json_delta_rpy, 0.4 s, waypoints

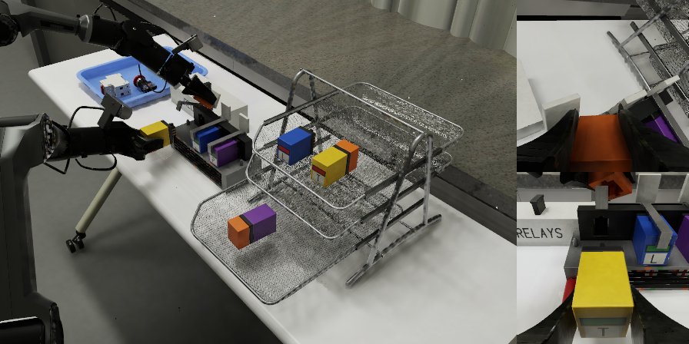R 398 96 79, 94 1 -33, 2 -100 2, 36. L 544 81 138, 56 -57 -60, -42 -82 39, 36. Camera 4 -789 704, 49 63 -61, 79 -61 1

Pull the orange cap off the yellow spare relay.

{"right": {"rotation": {"roll": 0.1, "pitch": 0.0, "yaw": 0.0}, "grip": 0.20}, "left": {"position": {"x": 8.2, "y": 9.0, "z": 10.2}, "rotation": {"roll": 0.2, "pitch": -1.8, "yaw": 2.0}, "grip": 0.20}}
